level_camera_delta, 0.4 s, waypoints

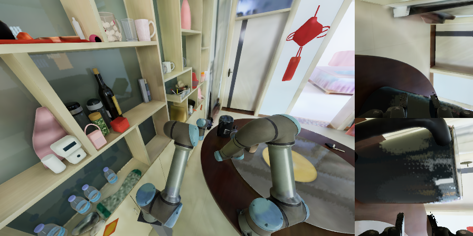R 493 743 851, 33 40 85, 28 -91 32, 31. L 321 742 979, 54 54 65, 29 -84 46, 30. Camera 915, -5 54 84, 100 8 0

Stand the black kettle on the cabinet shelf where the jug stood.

R534506543500500500499 L540503539500500500501
